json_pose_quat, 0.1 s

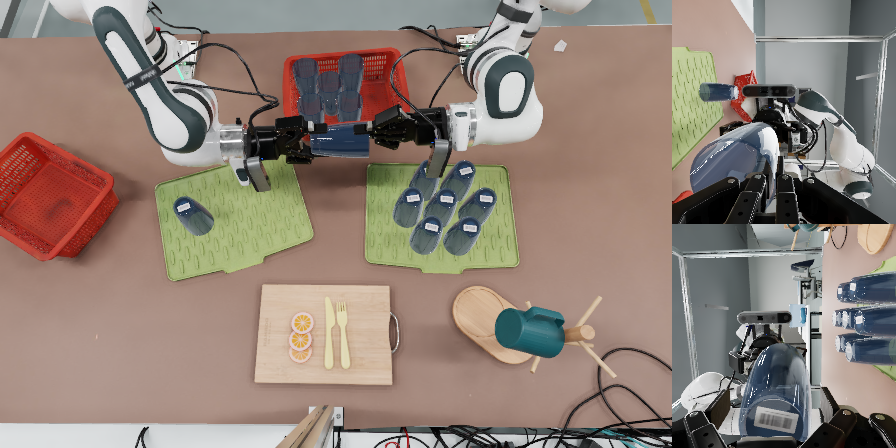R 418 26 297, -2 100 2, -1 2 -100, 89. L 416 89 330, 2 -100 -4, 0 -4 100, 8. Camera 891 64 1040, -35 -3 -93, 0 100 -3
{"right": {"position": [0.418, 0.026, 0.297], "rotation": [0.714, -0.700, -0.006, 0.011], "gripper": 0.089}, "left": {"position": [0.416, 0.089, 0.330], "rotation": [0.692, 0.722, 0.008, 0.005], "gripper": 0.008}}

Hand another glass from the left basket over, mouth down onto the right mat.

{"right": {"position": [0.420, 0.030, 0.295], "rotation": [0.709, -0.705, -0.003, 0.007]}, "left": {"rotation": [0.692, 0.722, 0.009, 0.006], "gripper": 0.000}}
